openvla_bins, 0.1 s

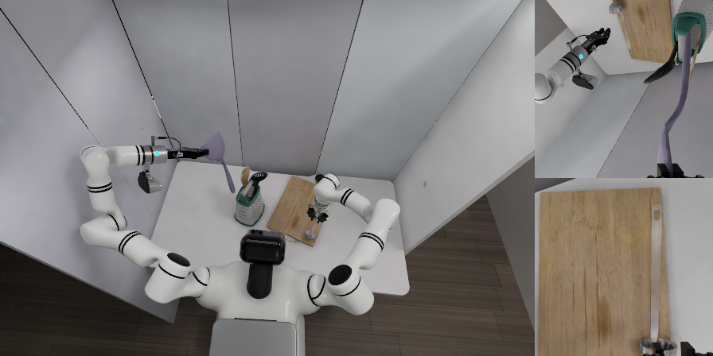R 215 183 1281, 2 49 87, 90 36 -22, 23. L -210 -88 975, 77 -10 63, -63 -25 73, 5. Camera 1324, 2 -55 -84

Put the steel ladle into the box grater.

128 129 132 130 130 129 91 126 124 136 125 128 124 0
